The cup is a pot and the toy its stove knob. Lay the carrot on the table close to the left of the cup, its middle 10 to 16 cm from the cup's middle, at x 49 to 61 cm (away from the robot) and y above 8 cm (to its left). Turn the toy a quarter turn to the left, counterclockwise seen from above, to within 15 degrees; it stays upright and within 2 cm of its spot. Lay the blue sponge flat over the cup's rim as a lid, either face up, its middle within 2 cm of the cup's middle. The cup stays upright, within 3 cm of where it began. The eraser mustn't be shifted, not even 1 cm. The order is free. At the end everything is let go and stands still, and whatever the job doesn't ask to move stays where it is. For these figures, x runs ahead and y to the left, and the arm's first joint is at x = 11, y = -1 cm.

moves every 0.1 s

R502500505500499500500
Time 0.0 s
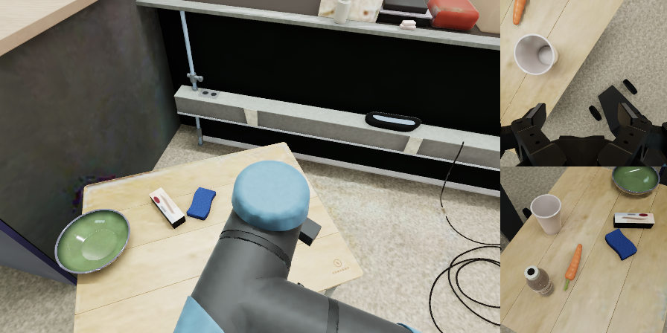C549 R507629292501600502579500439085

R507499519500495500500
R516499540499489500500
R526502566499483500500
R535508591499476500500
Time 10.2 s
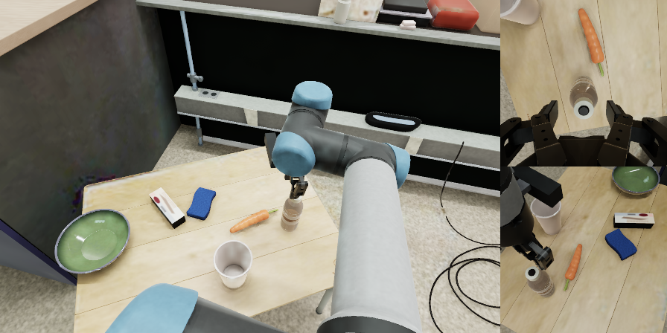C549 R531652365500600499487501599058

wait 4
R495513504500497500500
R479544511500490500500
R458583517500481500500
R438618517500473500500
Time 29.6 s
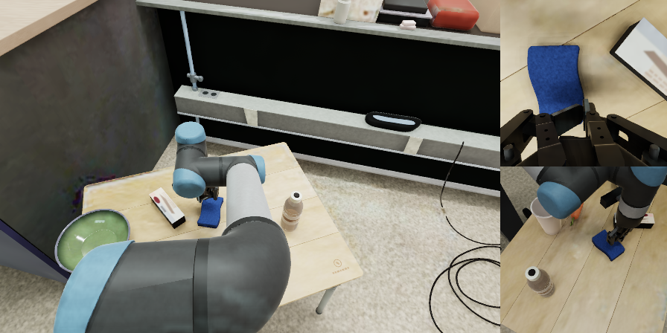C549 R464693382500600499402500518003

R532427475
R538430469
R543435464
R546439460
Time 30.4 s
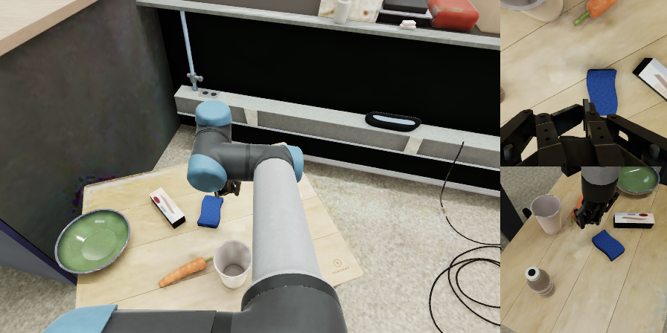C549 R481667368500600500402500518003

R513486489
R507491494
R504494497
R502496498
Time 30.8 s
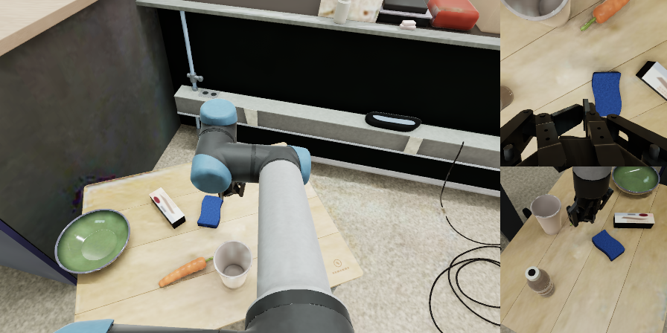C549 R485663365500600500402500518003

R500498499
R499499500
hold
hold
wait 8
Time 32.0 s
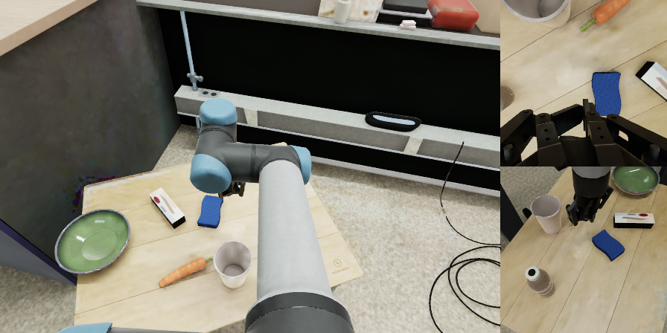C549 R484663365500600500402500518003

hold
hold
R498504503500499500540
R494509506500498500540
R491513508500497500540
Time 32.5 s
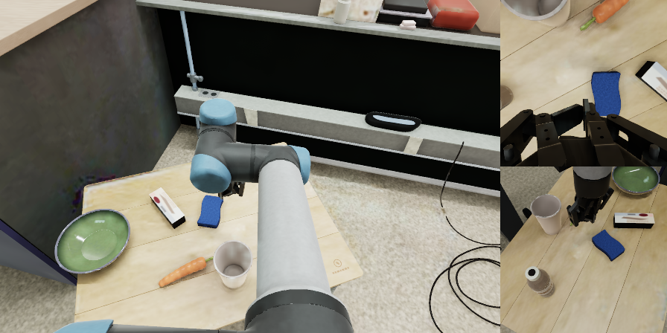C549 R484664365500600500401500517009

R489515510500496500540
R488517511500496500540
R488517511500496500540
R487518511500496500540
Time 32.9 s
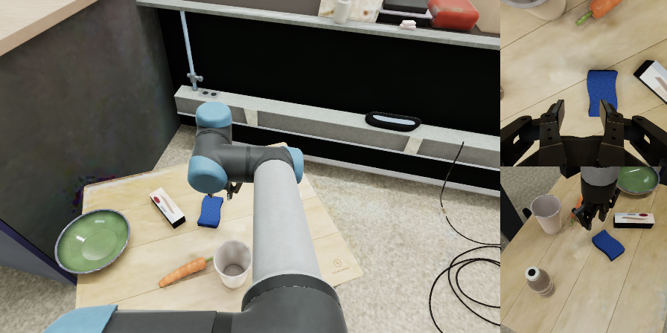C549 R481668368500600500401500514049

R488516510500496500540
R489517510500496500530
R489518510500496500516
R490519509500497500500
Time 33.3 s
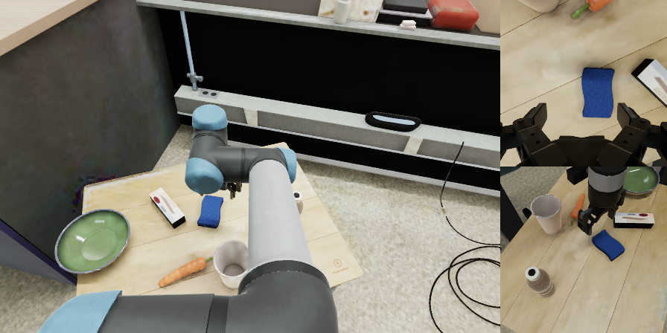C549 R478672370500600500401500511084

R490520509500497500500
R490521509500497500500
R490521509500497500500
R490521509500497500500
